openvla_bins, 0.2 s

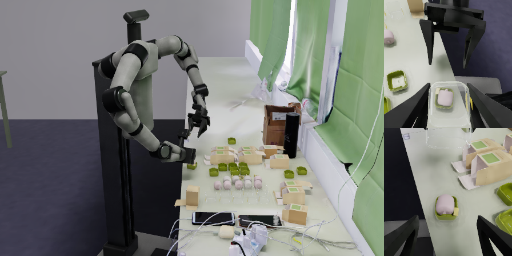R -20 122 1875, 34 12 93, 93 13 -35, 65. L 9 29 1916, -29 81 -51, -95 -18 25, 40. Base. Camera 844, 0 -94 -34

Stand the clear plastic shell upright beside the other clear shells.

125 115 116 133 130 116 184 136 122 125 109 112 137 93 128 128 128
